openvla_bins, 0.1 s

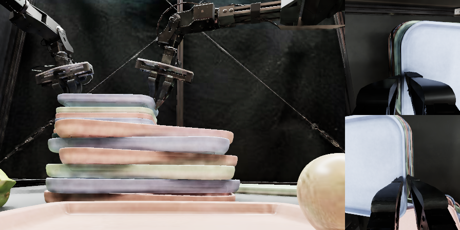R -47 -25 590, -28 96 6, 95 28 -14, 5. L -278 -25 623, 28 95 -12, 96 -28 2, 5. Camera 36, 1 -97 26

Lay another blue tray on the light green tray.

128 128 128 128 128 128 0 128 128 128 128 128 128 0
